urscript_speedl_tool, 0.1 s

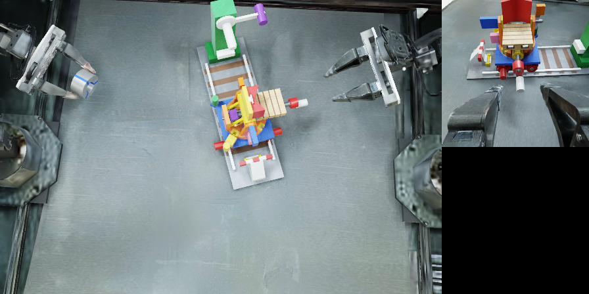R 228 804 329, -90 38 -22, -24 0 97, 42. L -291 866 360, 87 28 -42, 45 -8 89, 56. Camera 948, 1 97 25, 100 -1 0

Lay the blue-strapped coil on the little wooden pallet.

speedl(in_tool([0.000, 0.000, 0.000, 0.00, 0.00, 0.00]), a=5) # right
rq_move(92) # right
speedl(in_tool([-0.121, 0.048, -0.051, 0.50, 0.15, 0.45]), a=5) # left
rq_move(196) # left
